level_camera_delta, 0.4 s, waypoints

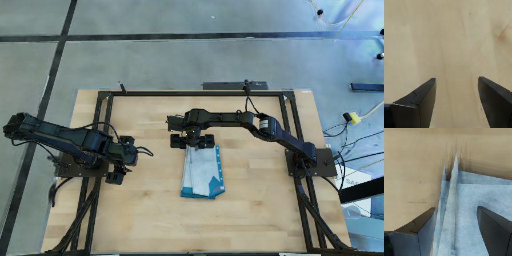R 6 1013 351, -7 98 -19, 100 8 2, 38. L -242 936 258, 31 95 -5, -17 0 -98, 39. Camera 1049, 1 91 41, 100 -1 0

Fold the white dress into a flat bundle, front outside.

R500501500501501500462 L500500501500500501499
